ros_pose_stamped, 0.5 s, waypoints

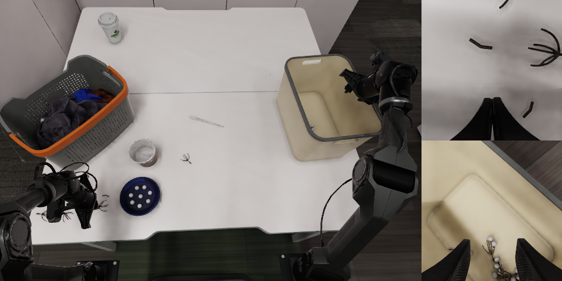R 494 -501 256, 46 -18 -87, -64 -75 -18, 39. L 208 342 42, -2 -1 -100, 97 22 -2, 2. Camera -2 -2 866, 48 -5 -88, -3 -100 3
right_pose: {position: {x: 0.4936, y: -0.5008, z: 0.2555}, orientation: {x: -0.899, y: 0.356, z: -0.254, w: 0.000}}
right_gripper: {position: 0.0388}
left_pose: {position: {x: 0.2084, y: 0.3416, z: 0.0420}, orientation: {x: -0.623, y: -0.782, z: 0.008, w: 0.004}}
left_gripper: {position: 0.0016}

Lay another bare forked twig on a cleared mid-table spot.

right_pose: {position: {x: 0.4936, y: -0.5009, z: 0.2557}, orientation: {x: -0.899, y: 0.356, z: -0.254, w: 0.000}}
right_gripper: {position: 0.0401}
left_pose: {position: {x: 0.2643, y: 0.2313, z: 0.1015}, orientation: {x: -0.843, y: -0.537, z: -0.014, w: -0.017}}
left_gripper: {position: 0.0000}
